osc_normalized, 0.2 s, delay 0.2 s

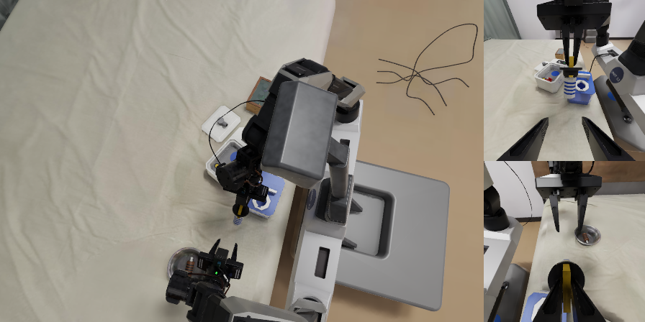R 236 99 237, 2 55 -84, 100 -5 -1, 8. L 249 214 216, -1 -71 -70, -100 0 1, 44. Camera 207 206 1051, 7 -28 -96, -97 -26 0

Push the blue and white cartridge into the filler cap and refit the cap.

[-0.103, -0.114, -0.025, -0.296, 0.018, -0.045, 1.00, 0.003, -0.002, 0.006, -0.010, -0.024, 0.005, 0.06]
